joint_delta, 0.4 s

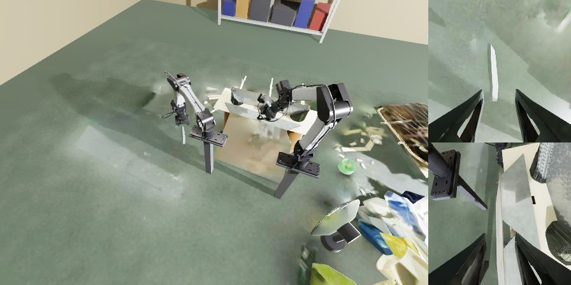R joints 37 86 46 -27 -33 -40, 196 9 68, -6 63 -77, 99 -6 -12, 47. L joints 55 166 83 2 5 25, 240 572 -296, 16 7 -98, 49 -87 2, 54. Camera -631 -46 877, 55 23 -81, 38 -93 0

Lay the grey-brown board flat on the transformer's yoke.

R503502501501490501499 L505538532513497496499
